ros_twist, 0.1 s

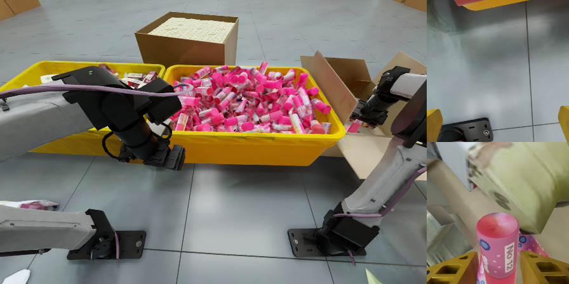R 415 -589 84, 32 -28 -91, -66 -76 0, 34. L 162 158 183, 16 -3 -99, -18 -98 0, 94. Camera -87 13 566, 64 -1 -77, -1 -100 0

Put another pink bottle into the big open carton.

right_twist: {linear: {x: 0.051, y: 0.057, z: 0.219}, angular: {x: -0.07, y: 0.02, z: 0.45}}
right_gripper: {position: 0.048}
left_twist: {linear: {x: 0.000, y: 0.000, z: 0.000}, angular: {x: 0.00, y: 0.00, z: 0.00}}
left_gripper: {position: 0.094}
